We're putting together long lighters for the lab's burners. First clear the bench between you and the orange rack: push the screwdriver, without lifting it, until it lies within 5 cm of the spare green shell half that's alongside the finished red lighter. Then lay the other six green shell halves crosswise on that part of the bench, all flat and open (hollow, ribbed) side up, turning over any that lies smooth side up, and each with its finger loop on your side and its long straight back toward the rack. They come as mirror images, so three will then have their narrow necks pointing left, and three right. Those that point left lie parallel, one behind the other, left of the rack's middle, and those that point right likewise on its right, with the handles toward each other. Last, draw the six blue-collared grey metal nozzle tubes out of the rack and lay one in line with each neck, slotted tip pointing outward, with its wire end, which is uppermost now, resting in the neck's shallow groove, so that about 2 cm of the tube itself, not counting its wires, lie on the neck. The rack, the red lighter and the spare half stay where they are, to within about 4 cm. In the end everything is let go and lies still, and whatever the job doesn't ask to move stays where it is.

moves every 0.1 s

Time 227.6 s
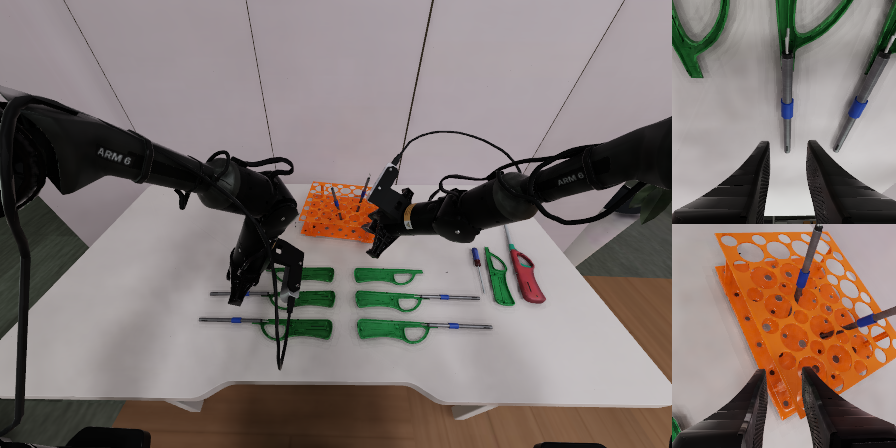C545 R515597352450563560553467578024 L451605315455589500499500400023

R457490546510499538500
R470489535508499531500
R480488526506499525500
R490488516504500515500
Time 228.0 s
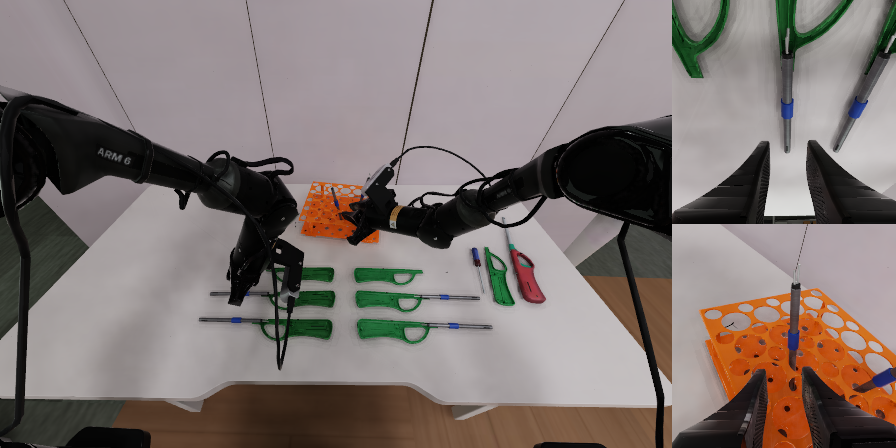C545 R506597362434540563561480577024 L451605315455589500499500400023

R495489510503500509500
R497490506503500504500
R499490505502500503500
R500491505
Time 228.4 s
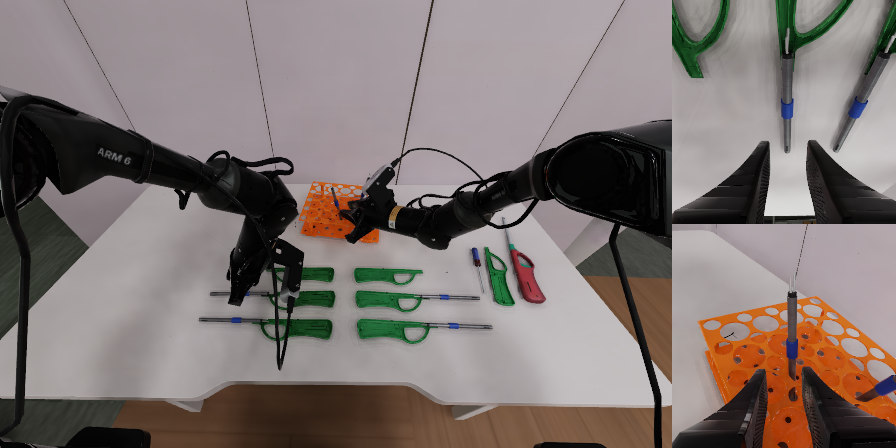C545 R505597362432537563561482577024 L451605315455589500499500400023

R500491505
R499492504
R499495502
R499497500
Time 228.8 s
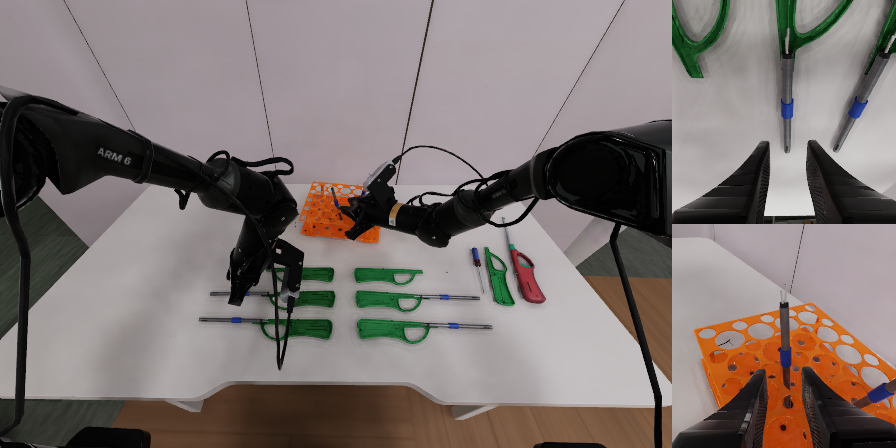C545 R505595364432535564562482576024 L451605315455589500499500400023

hold
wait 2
R493502507
R486505514500501501500
R483508516
